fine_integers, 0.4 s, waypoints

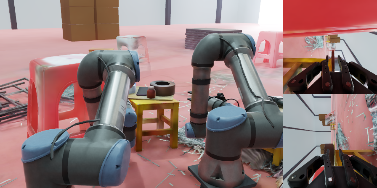R 578 -472 290, 99 14 -1, -1 0 -100, 34. L 709 -113 278, 99 -13 0, 0 0 100, 33. Camera -659 247 730, 90 -32 -29, -33 -94 0
57797,-47236,28965,-12809,11059,-11000,3372,70905,-11337,27766,12669,11076,11112,3346

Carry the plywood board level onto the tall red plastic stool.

57704,-47416,27981,-12801,11073,-11016,3356,72374,-11410,27803,12675,11061,11103,3439
